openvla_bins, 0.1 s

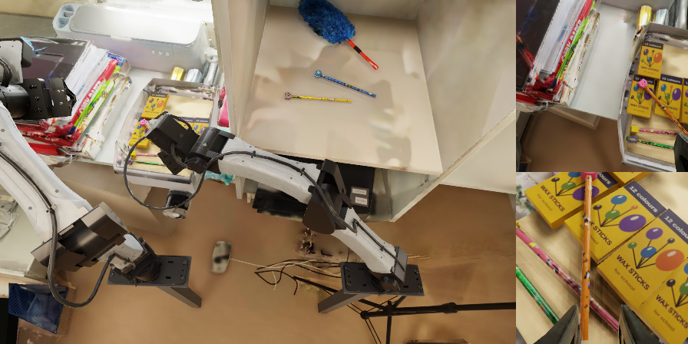R -216 -60 784, -45 -16 88, 74 -63 26, 28. L -419 -142 583, -9 -25 96, 99 -9 7, 98. Camera 825, 2 -50 -87

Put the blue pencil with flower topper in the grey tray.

135 134 122 129 130 120 76 128 128 128 128 128 128 255
